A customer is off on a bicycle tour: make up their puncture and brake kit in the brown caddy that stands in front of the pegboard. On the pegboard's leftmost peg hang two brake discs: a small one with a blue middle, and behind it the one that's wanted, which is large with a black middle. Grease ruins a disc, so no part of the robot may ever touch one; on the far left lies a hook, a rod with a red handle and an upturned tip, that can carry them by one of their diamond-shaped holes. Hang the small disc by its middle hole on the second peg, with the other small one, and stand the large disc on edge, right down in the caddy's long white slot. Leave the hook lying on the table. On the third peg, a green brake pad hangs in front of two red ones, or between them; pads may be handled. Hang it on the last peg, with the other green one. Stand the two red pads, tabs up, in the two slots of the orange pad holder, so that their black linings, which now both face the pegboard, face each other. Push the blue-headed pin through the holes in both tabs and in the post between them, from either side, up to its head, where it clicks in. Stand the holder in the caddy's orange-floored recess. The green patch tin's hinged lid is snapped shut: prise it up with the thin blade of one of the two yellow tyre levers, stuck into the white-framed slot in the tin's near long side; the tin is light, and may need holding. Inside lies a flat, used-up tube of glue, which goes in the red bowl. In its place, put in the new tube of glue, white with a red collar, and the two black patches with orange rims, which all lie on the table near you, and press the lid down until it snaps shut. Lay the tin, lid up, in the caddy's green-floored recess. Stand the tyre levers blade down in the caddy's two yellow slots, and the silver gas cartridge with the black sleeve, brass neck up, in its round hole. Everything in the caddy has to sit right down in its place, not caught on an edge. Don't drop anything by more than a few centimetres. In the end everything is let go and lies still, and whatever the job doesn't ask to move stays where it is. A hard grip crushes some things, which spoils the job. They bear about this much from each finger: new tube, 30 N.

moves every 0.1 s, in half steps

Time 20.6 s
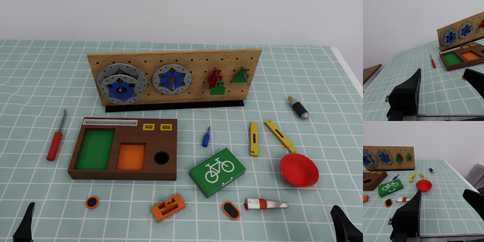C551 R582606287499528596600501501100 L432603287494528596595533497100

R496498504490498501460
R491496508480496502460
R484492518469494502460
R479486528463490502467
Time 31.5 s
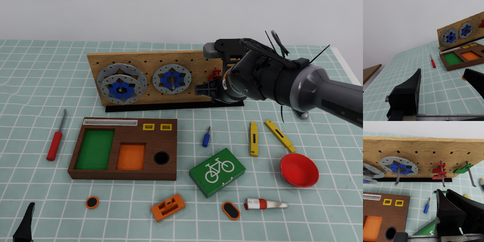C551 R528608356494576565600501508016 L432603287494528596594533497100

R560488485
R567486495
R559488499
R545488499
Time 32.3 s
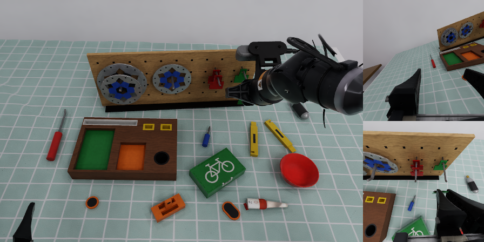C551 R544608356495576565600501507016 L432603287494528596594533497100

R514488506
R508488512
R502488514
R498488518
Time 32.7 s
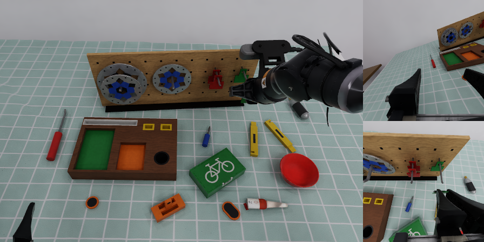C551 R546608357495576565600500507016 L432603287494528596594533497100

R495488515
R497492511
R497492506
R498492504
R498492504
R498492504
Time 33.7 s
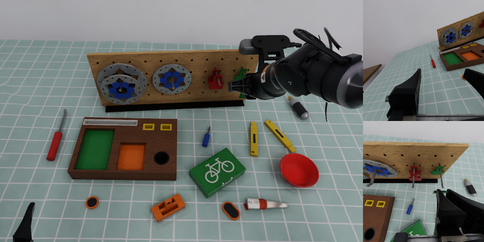C551 R545606359494575566600501508016 L432603287494528596594533497100

hold
hold
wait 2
R500500503
R498500504
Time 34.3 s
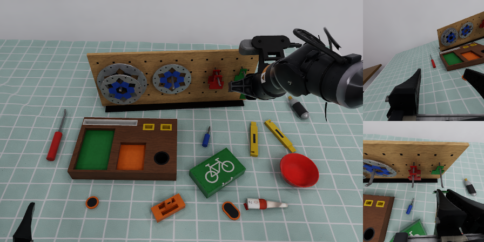C551 R545606359494575566600501508016 L432603287494528596594533497100

R498498507
R500498508
R501498510
R501500510
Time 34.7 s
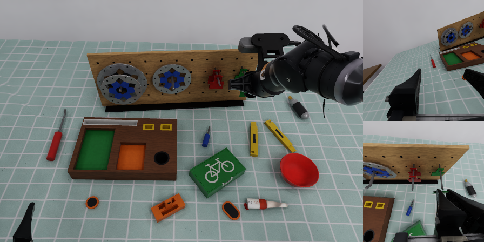C551 R545606360494575566600501508016 L432603287494528596594533497100

R498502510
R498502510
R498502510
R500502511
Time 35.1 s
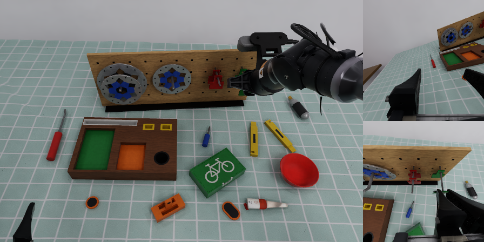C551 R545607362494575566600501508016 L432603287494528596594533497100

R498502513
R499504514
R498502513
R500502511
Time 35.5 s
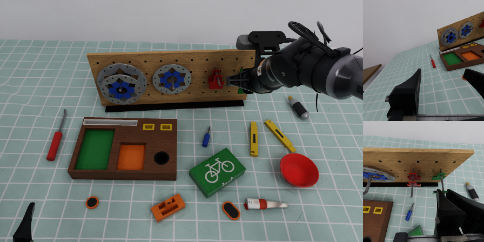C551 R545607364494575566600501508016 L432603287494528596594533497100

R498500507
hold
hold
hold
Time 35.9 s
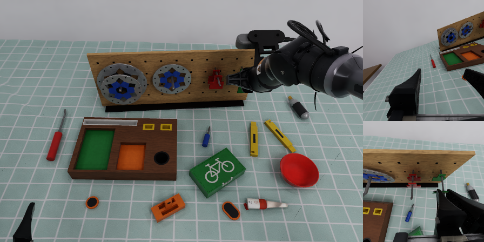C551 R545607365494575565600501508016 L432603287494528596594533497100

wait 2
R500500500500500500516
R500500500500500500516
R500500500500500500513
hold
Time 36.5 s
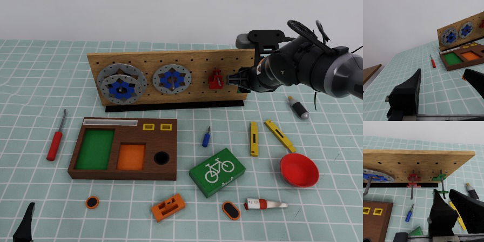C551 R545607365494575566600501508031 L432603287494528596594533497100

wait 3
R499488484
R497478470501498499500
R494466467500500500500
R490456471
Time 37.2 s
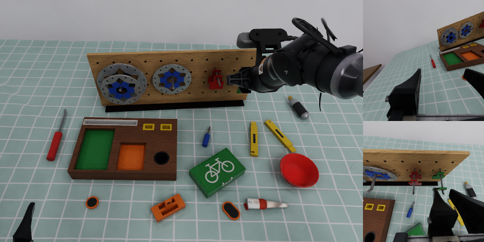C551 R544604362494576565600501508031 L432603287494528596594533497100

R471444486500500503500
R450430500
R435452509496500504500
R436486510489500502500
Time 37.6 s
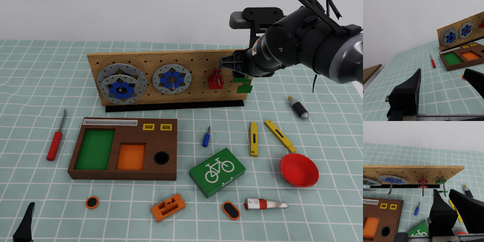C551 R537594363493575566600502509031 L432603287494528596594533497100

R445516508484500501500
R462524503486500499500
R472522502489502500500
R479520501490502498500
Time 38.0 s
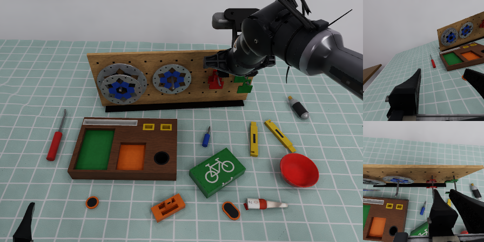C551 R531598364494580560600502508031 L432603287494528596594533497100

R480520499493500498500
R485520498493500498500
R485518498493500498500
R485516498494500500500
